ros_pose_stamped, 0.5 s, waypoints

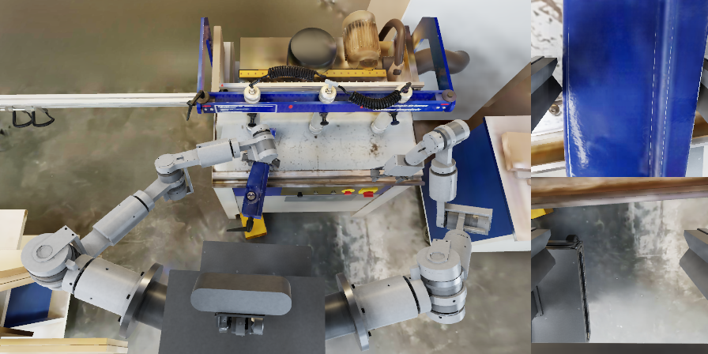R 397 -470 132, 0 1 -100, 0 -100 -1, 74. L 465 -3 18, 3 0 -100, -14 -99 0, 74. Camera 11 -28 1279, 31 0 -95, 5 -100 2
right_pose: {position: {x: 0.3967, y: -0.4701, z: 0.1319}, orientation: {x: -1.000, y: -0.002, z: -0.002, w: 0.005}}
right_gripper: {position: 0.0742}
left_pose: {position: {x: 0.4654, y: -0.0035, z: 0.0179}, orientation: {x: 0.997, y: -0.070, z: 0.015, w: 0.000}}
left_gripper: {position: 0.0741}

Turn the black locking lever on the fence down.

right_pose: {position: {x: 0.3969, y: -0.4703, z: 0.1319}, orientation: {x: -1.000, y: -0.002, z: -0.002, w: 0.006}}
left_pose: {position: {x: 0.4705, y: -0.0073, z: 0.0574}, orientation: {x: 0.997, y: -0.073, z: 0.014, w: 0.002}}
left_gripper: {position: 0.0739}
